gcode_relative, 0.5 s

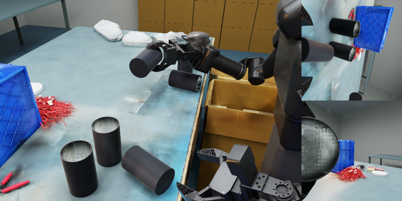R 609 -163 218, 86 51 -3, -1 -5 -100, 90. L 338 402 178, 87 -42 -26, -36 -90 25, 94. Camera 294 863 663, 23 -82 -53, -96 -27 -1

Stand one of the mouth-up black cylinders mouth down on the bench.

T1 G91 G1 X0.0 Y0.0 Z0.0 A0.0 B0.0 C0.0 S75.2
T2 G91 G1 X108.2 Y-72.0 Z27.0 A-32.8 B-6.7 C4.3 S94.4
